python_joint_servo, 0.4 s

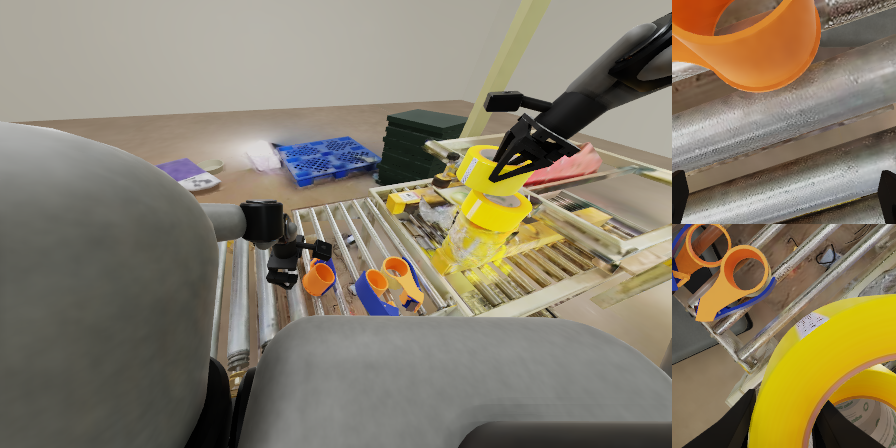R joints -61 101 -28 -135 44 50 -73, 394 -254 370, 13 31 -94, 91 -42 -1, 26. L joints -55 72 -76 -142 -6 58 -59, 338 172 98, -3 -1 -100, -100 1 3, 89. Torso joints 520. Base. Camera 60 61 544, 72 -2 -69, 0 -100 2
right.servo_j([-1.072, 1.766, -0.491, -2.361, 0.776, 0.879, -1.275])
right.gripper.move(0.026)
left.servo_j([-0.953, 1.257, -1.320, -2.473, -0.111, 1.021, -1.023])
left.gripper.move(0.089)
torso.move(0.520)
base.move(0.000, 0.000, 0.000)

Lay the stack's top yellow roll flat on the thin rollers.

right.servo_j([-1.057, 1.531, -0.430, -2.375, 0.688, 1.121, -1.272])
right.gripper.move(0.000)
base.move(0.000, 0.000, 0.001)
